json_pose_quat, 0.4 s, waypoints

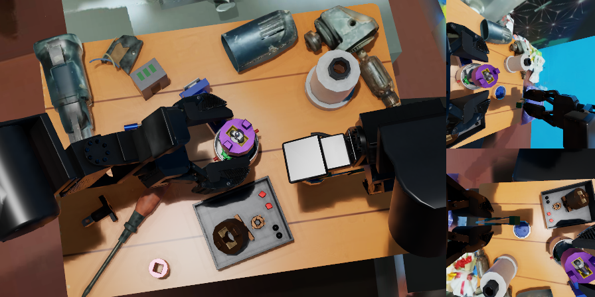R 362 -170 100, 2 -6 -100, 97 25 1, 15. L 388 19 110, 32 -76 -56, -92 -39 0, 63. Camera 192 28 1016, 19 1 -98, 7 -100 0
{"right": {"position": [0.362, -0.170, 0.100], "rotation": [0.029, 0.610, 0.792, -0.018], "gripper": 0.015}, "left": {"position": [0.388, 0.019, 0.110], "rotation": [0.260, 0.735, -0.488, 0.393], "gripper": 0.063}}

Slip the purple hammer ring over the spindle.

{"right": {"position": [0.358, -0.180, 0.063], "rotation": [0.132, 0.523, 0.838, -0.086], "gripper": 0.000}, "left": {"rotation": [0.256, 0.739, -0.483, 0.394], "gripper": 0.064}}
